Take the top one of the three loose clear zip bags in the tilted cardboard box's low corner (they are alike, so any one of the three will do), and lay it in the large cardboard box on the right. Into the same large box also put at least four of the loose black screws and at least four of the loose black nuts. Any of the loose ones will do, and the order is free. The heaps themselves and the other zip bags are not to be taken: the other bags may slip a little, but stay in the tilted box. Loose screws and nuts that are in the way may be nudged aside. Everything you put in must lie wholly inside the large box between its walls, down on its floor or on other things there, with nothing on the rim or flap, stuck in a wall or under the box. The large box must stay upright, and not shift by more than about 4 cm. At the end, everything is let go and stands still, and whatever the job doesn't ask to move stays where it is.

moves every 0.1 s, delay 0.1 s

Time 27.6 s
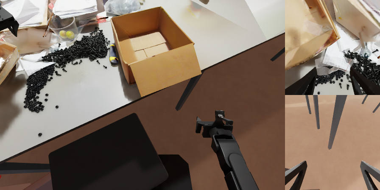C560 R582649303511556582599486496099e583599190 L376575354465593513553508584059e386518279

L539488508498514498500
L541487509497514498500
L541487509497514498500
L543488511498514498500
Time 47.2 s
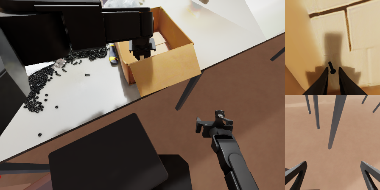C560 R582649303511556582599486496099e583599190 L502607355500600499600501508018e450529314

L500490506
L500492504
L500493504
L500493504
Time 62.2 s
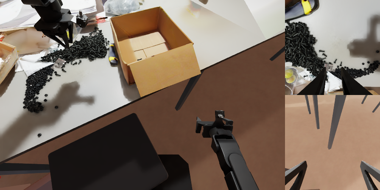C560 R582649303511556582599486496099e583599190 L432579346498600501484500401027e399503291

L469515494499506498500
L470515494500507497500
L470516493500506496500
L473517492500506495500
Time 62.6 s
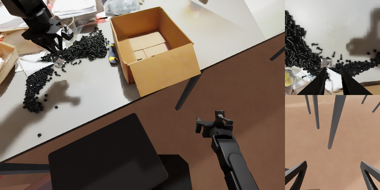C560 R582649303511556582599486496099e583599190 L420585345496600500471499404027e393511287

L476518493500502495500
L482515489500501497500
L485510494e495488494
L488514490e498487498
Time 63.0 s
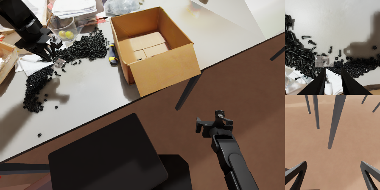C560 R582649303511556582599486496099e583599190 L412593344501600501468501405027e389518283

L485510496
L488507499
L488508497
L490508496e500494499
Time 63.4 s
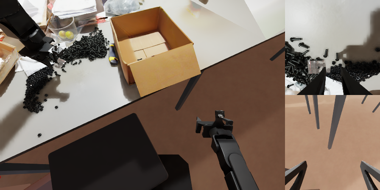C560 R582649303511556582599486496099e583599190 L409599343500600501466501406027e390517284

L492509495e501494500
L490505496
L495498504
L497499503
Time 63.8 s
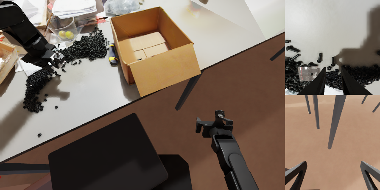C560 R582649303511556582599486496099e583599190 L408604341499600499467499406027e390517284

L496502501
L496502500e502494502
L495502499e501494501
L494496499
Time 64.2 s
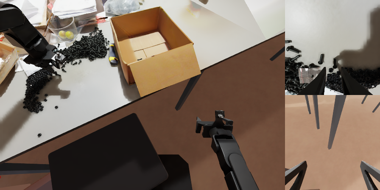C560 R582649303511556582599486496099e583599190 L407607339499600498467498406027e391516285

L499491506
L500491506
L500491506
L500493504
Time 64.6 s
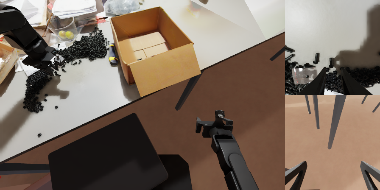C560 R582649303511556582599486496099e583599190 L406606340499600499468499405027e391516285

L499496501
L499498500
hold
L500505500
L499510500
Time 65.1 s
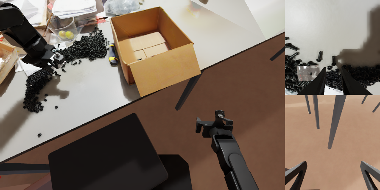C560 R582649303511556582599486496099e583599190 L407605341499600500468500405027e391516285

L498513498
L497515495
L499518494
L501515493497501500500
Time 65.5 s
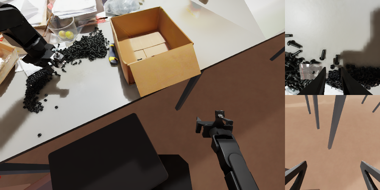C560 R582649303511556582599486496099e583599190 L406607343500600503469503405027e391516285

L502515494497501500500
L501516494
L500517493497501501500
L500516492497501502500
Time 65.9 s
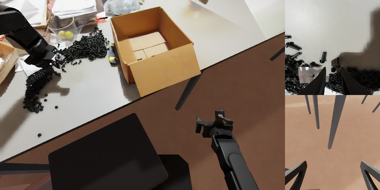C560 R582649303511556582599486496099e583599190 L406608343501600503468503405027e391517286

L500513493497500502500
L502511493
L503510493497501500474
L502510493497501500474
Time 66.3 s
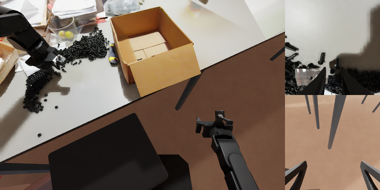C560 R582649303511556582599486496099e583599190 L406609343500600502469502405020e392518286

L502510493498501500489
L500508494
L500504496e502498502
L499504496e502498502
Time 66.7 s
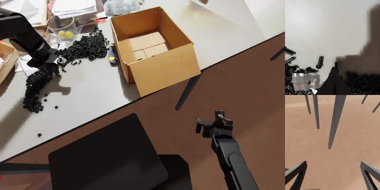C560 R582649303511556582599486496099e583599190 L407612342501600502468502405000e392518286

L499500497
L501496503
L501496503
L501497502
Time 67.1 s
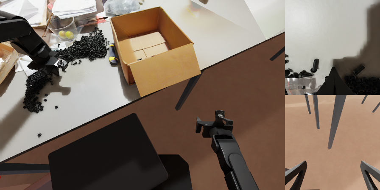C560 R582649303511556582599486496099e583599190 L406613341500600500468500405000e392519287

L501497502
L500498502
L499498502
L500498501
L501498501
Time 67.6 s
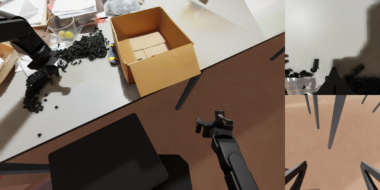C560 R582649303511556582599486496099e583599190 L406613341500600500468500405000e392518287

L501498501
L500498501
L500498501
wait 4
L500492500
L500485500
L500475501501500500527
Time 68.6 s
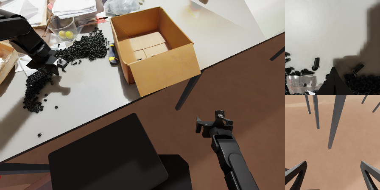C560 R582649303511556582599486496099e583599190 L406610341500600500468500405000e392517286

L501470500500500500527
L499480500501500499519
L497492501
L497501496
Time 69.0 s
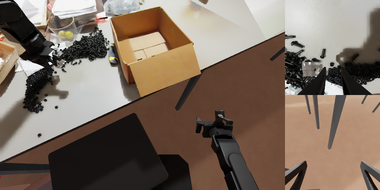C560 R582649303511556582599486496099e583599190 L407602343500600500468500405027e392513286

L496501495
L496501495
L496501496
L497501497
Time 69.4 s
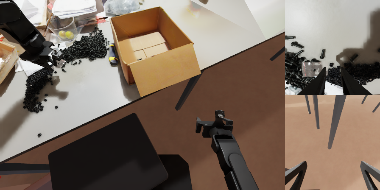C560 R582649303511556582599486496099e583599190 L407602342500600500468500405027e391513285

L499501498
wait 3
L505497507500496501500
L510495513499493500500
L511496518500493499500
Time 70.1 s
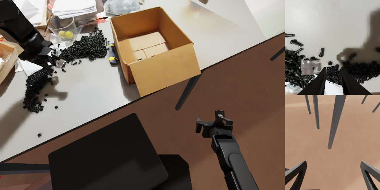C560 R582649303511556582599486496099e583599190 L407601342500600500471500404027e391513285

L511499516500494500500
L507501509499497500500
L504507504e510497510
L503511502e510497509
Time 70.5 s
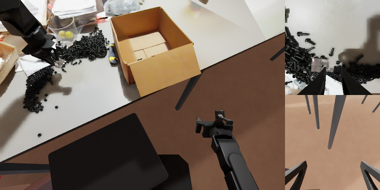C560 R582649303511556582599486496099e583599190 L410600347502600501478502402027e394513288

L501510501
L503503507
L504504507
L503507506
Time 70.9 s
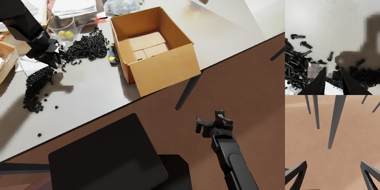C560 R582649303511556582599486496099e583599190 L410603347501600500478500403027e396513290

L503505504
L502506501
L502506500
L502505500
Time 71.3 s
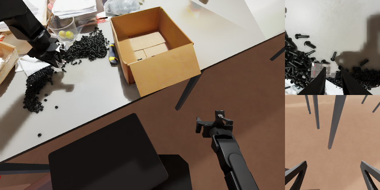C560 R582649303511556582599486496099e583599190 L410603348501600501478501403027e396514290

L502506500
L503505500
L502504499
hold
hold
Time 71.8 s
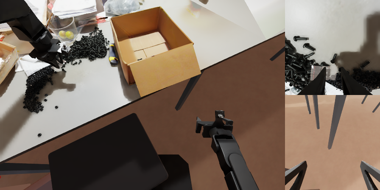C560 R582649303511556582599486496099e583599190 L411605348501600500477500403027e397514291

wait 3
L501503500
L501506500
L500508499
L500508499
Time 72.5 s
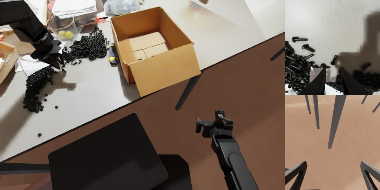C560 R582649303511556582599486496099e583599190 L411607348501600500477500403027e397515291

L499506500
L500504500
L500503500
hold
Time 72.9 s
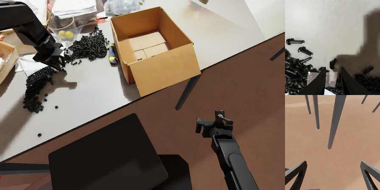C560 R582649303511556582599486496099e583599190 L411609348500600500477500403027e398516292

hold
hold
hold
L500503500500499500500
L500506501
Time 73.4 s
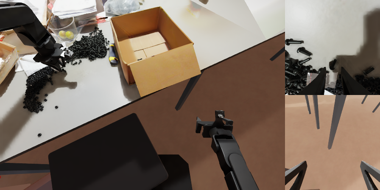C560 R582649303511556582599486496099e583599190 L411609348500600500478500403027e398517292

L500508500
L501505500
L500503500
L499502500
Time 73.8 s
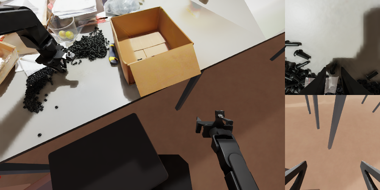C560 R582649303511556582599486496099e583599190 L411612348500600500478500402027e399518293

hold
hold
L500500500500500501474
L500500500500500501474
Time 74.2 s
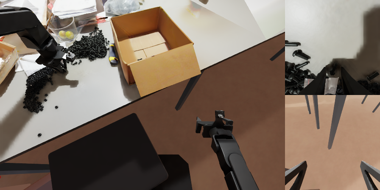C560 R582649303511556582599486496099e583599190 L410612348500600500478500402019e399518293

L502500500500500500489
L501499500500500500493
L501499500500500500493
L501499500500500500493
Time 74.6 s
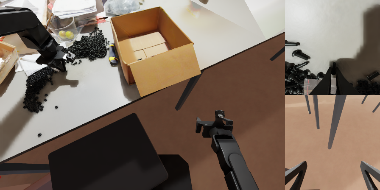C560 R582649303511556582599486496099e583599190 L410613348499600500478500402008e399519293

hold
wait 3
L506486501
L511472502
L524457510503498499493
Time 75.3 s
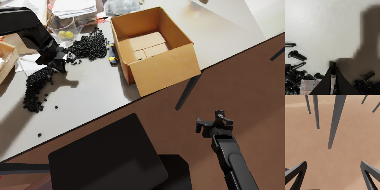C560 R582649303511556582599486496099e583599190 L411612346498600497479496402008e399518293

L535444517505496499493
L532451517504495499493
L527464514503494500493
L523472511502493502493
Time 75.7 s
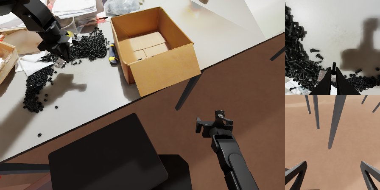C560 R582649303511556582599486496099e583599190 L426595350502600499490499401008e400511294

L520474508502493502493
L524473509502493502493
L527473508501493501493
L529474508502494502493
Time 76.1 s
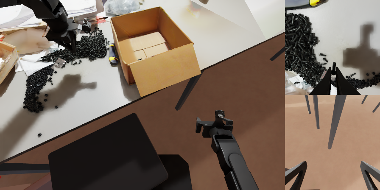C560 R582649303511556582599486496099e583599190 L436587353501600498504498400008e405505297

L529475508502493502493
L530476506501493501493
L531477507502493501493e511491505
L531479507502494501494e511493505
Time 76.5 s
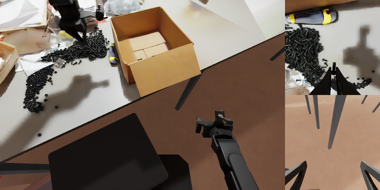C560 R582649303511556582599486496099e583599190 L446580356499600499517499401008e411500300

L536480507501494498494
L536483507501494500494
L536481509502493500494
L535482509503493500494
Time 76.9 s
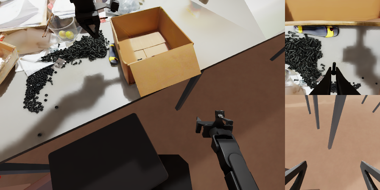C560 R582649303511556582599486496099e583599190 L461576358500600498532498405008e418499303

L535484509503493500493
L537488507502493499494
L537490509502493500494
L536496508501493500494
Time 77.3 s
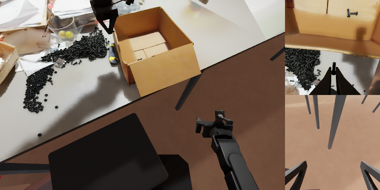C560 R582649303511556582599486496099e583599190 L473574361500600499542499409008e426498307

L534502510502492499494
L528511509501491499494
L525520507500491500493e527509509
L521526505500493500494e525513509
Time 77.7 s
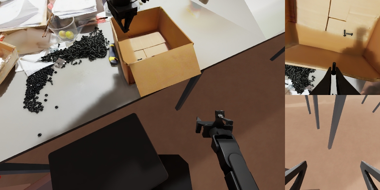C560 R582649303511556582599486496099e583599190 L489577364501600500554499416008e438500311

L516527506500495502494
L509531505500496501494
L507534505
L503532504
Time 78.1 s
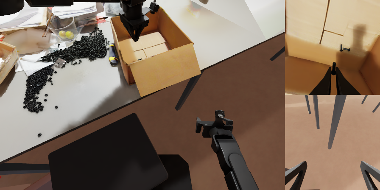C560 R582649303511556582599486496099e583599190 L495589365501600500557500418008e446507314

L501527504
L499522504
L497511504e500512501
L497509504e499511500
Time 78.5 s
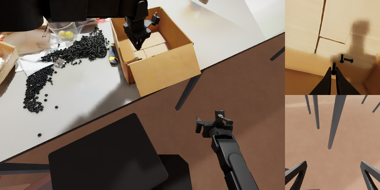C560 R582649303511556582599486496099e583599190 L496599365498600500557501418008e449514315

L500509502
L497509504
L498508503
L499507503
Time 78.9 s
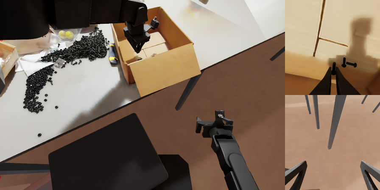C560 R582649303511556582599486496099e583599190 L496602366500600500558500419008e450517315

L499507502
L499507502
L498507502
L498506502
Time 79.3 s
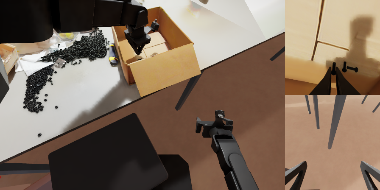C560 R582649303511556582599486496099e583599190 L497605366500600500558500419008e451519315

L497503502500500501514
L497501502500500501512
L497500503501500500509
L497501502
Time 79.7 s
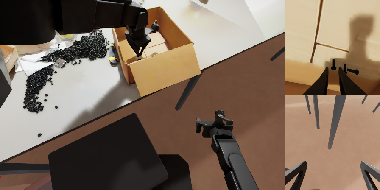C560 R582649303511556582599486496099e583599190 L497605366501600500558499418018e451519315

L496501502
L496500501
L497500501
L497500501
L498500501
hold
L497475500
L495451500
